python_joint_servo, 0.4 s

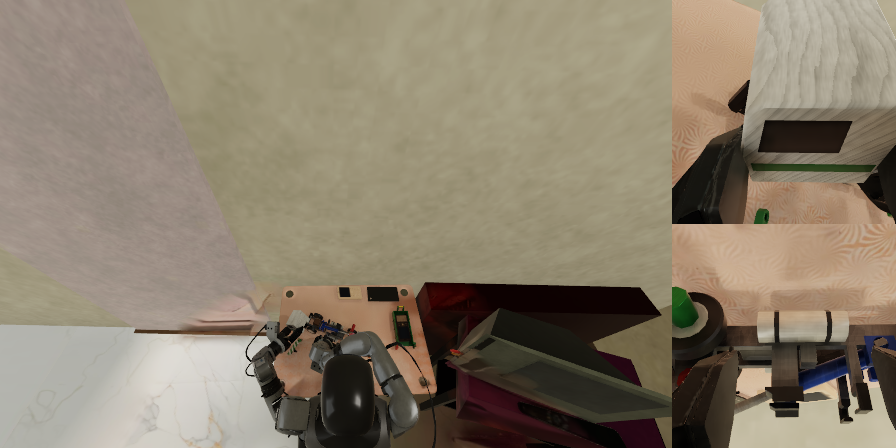R joints -103 7 111 5 -4 53 64, 253 57 59, 46 -19 -87, 38 93 0, 64. L joints -13 15 40 -19 -10 73 -58, 290 189 96, 77 -55 -32, -26 -73 63, 56. Camera -55 50 1145, 64 0 -77, 2 -100 2
right.servo_j([-1.805, 0.126, 1.931, 0.092, -0.064, 0.923, 1.113])
right.gripper.move(0.064)
left.servo_j([-0.229, 0.261, 0.698, -0.338, -0.171, 1.270, -1.018])
left.gripper.move(0.056)

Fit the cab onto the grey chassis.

left.servo_j([-0.188, 0.197, 0.680, -0.330, -0.173, 1.203, -1.024])
left.gripper.move(0.015)
